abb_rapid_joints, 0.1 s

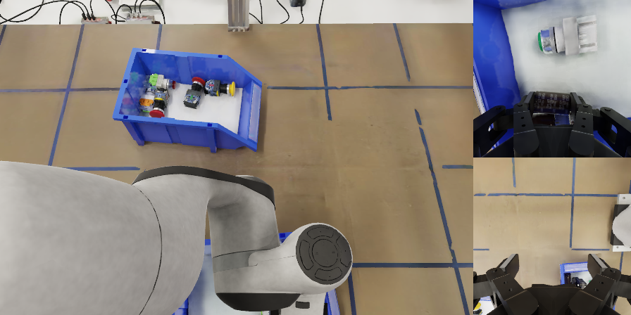R joints 0 -42 -1 -147 -1 103 45, 325 -375 385, -3 0 -100, -100 0 3, 85. L joints -39 26 -24 -132 26 154 55, 214 -102 58, 1 0 -100, 8 100 1, 44. Camera 155 -1 794, 40 0 -92, -1 -100 0
T_ROB_R: MoveAbsJ [0.2,-41.7,-0.7,-146.6,-0.7,103.4,44.6], vmax, fine, tool0;
T_ROB_R: g_MoveTo 84.9;
T_ROB_L: MoveAbsJ [-38.9,25.8,-24.0,-132.3,25.6,153.8,55.1], vmax, fine, tool0;
T_ROB_L: g_MoveTo 43.5;

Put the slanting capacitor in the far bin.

T_ROB_L: MoveAbsJ [-39.1,27.3,-24.0,-130.9,25.7,153.0,54.8], vmax, fine, tool0;
T_ROB_L: g_MoveTo 3.4;
